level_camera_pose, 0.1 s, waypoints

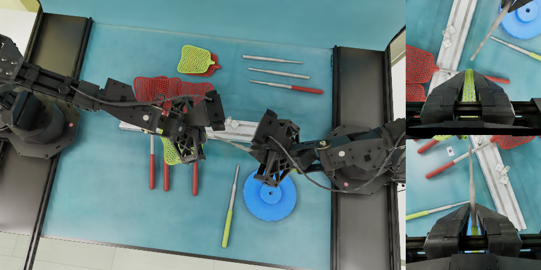R 137 727 176, -51 82 25, 42 -1 91, 8. L 12 728 217, 50 86 10, 20 0 -98, 9. Camera 897, 1 96 29, 100 -1 0
R534682294449582525542499591008 L503682304550586510520500402009

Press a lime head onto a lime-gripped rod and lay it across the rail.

R534682294449582525543499590000 L504682305551585510518500402000
